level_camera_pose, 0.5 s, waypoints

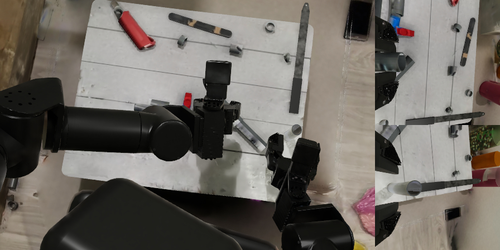R 255 1243 169, 18 72 68, 97 0 -25, 47. L 69 1167 242, 10 91 40, 99 -7 -10, 30. Camera 1330, 0 99 16, 100 0 0
R564811292518572568597500475047 L517792310510591540599493490030

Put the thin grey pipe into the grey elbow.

R565815296518571568597500474048 L517792310510591540599493490000
